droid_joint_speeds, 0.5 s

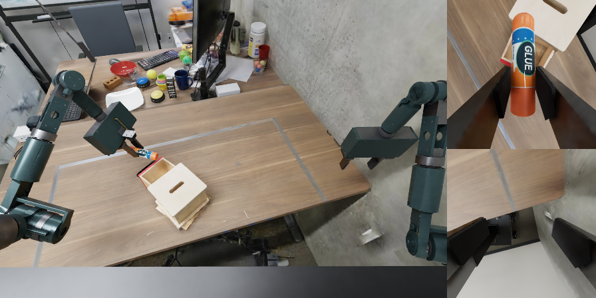R joints -69 72 100 -113 16 134 -3, 480 -427 226, 3 -3 -100, -1 -100 3, 80. L joints -120 -83 108 -91 -43 112 71, 555 299 203, -9 -40 -91, -98 21 1, 26. Torso joints 280. Base. Camera 106 -1 791, 61 0 -79, 0 -100 0

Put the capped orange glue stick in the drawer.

[0.00, 0.00, 0.00, 0.00, 0.00, 0.00, 0.00, 0.00, 0.12, -0.02, 0.08, -0.13, 0.20, -0.06, -0.20, 0.81, 0.000, 0.000, 0.000, 0.000]
